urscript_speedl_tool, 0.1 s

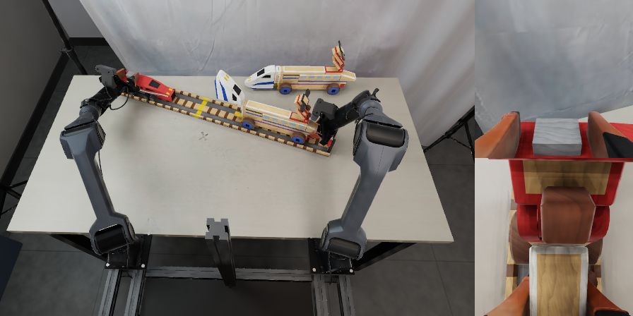R 260 847 600, -46 87 18, 36 -1 93, 31. L -436 809 856, 34 18 92, 94 1 -35, 53. Camera 903, -1 86 50, 100 2 0

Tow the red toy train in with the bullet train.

speedl(in_tool([0.041, 0.000, 0.024, 0.03, -0.01, -0.06]), a=5) # right
rq_move(211) # right
speedl(in_tool([0.000, 0.000, 0.000, 0.00, 0.00, 0.00]), a=5) # left
rq_move(204) # left
